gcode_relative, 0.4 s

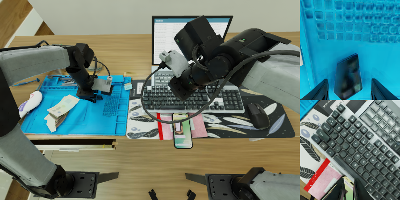R 294 -75 179, 29 28 -92, 70 -72 0, 12. L 347 264 23, -4 0 -100, -100 -3 4, 48. Camera 55 0 564, 45 2 -89, 1 -100 -1

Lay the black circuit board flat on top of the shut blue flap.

T1 G91 G1 X0.0 Y0.0 Z0.0 A0.0 B0.0 C0.0 S11.5
T2 G91 G1 X-0.7 Y0.0 Z-4.1 A-0.1 B-0.6 C-0.2 S47.7
